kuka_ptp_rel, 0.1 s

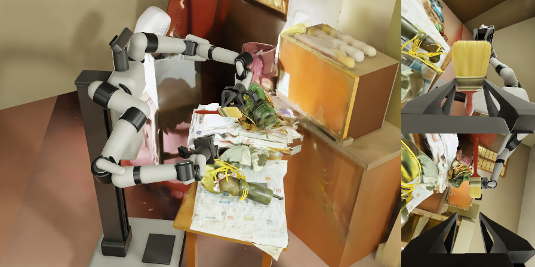R joints 18 65 32 -123 -46 -66 15, 380 -197 324, 33 94 -7, -27 16 95, 44. L joints -63 36 -47 -83 64 75 -73, 414 15 336, -40 -84 -36, -45 -17 88, 53. Camera 479 -1534 1276, -9 82 -56, 99 11 0

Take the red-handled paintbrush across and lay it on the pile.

R: PTP_REL {A1 -0.63, A2 -2.10, A3 0.11, A4 0.35, A5 0.38, A6 -1.92, A7 -2.33}
R: GRIP(45.1)
L: PTP_REL {A1 -2.99, A2 1.16, A3 -2.54, A4 -1.92, A5 -3.95, A6 0.24, A7 -3.51}
L: GRIP(12.5)
